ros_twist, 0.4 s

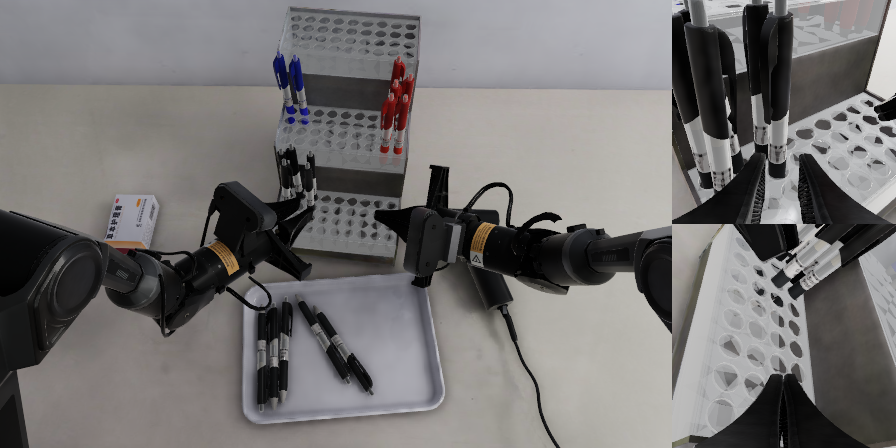R 423 -36 75, 45 80 -38, 74 -11 66, 0. L 420 86 86, 74 -62 -28, -64 -76 -1, 18. Camera 12 5 718, 52 4 -85, 4 -100 -2

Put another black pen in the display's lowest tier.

right_twist: {linear: {x: 0.000, y: -0.001, z: 0.000}, angular: {x: 0.00, y: 0.00, z: 0.00}}
right_gripper: {position: 0.000}
left_twist: {linear: {x: -0.053, y: 0.003, z: 0.035}, angular: {x: 0.40, y: -0.13, z: -0.12}}
left_gripper: {position: 0.017}
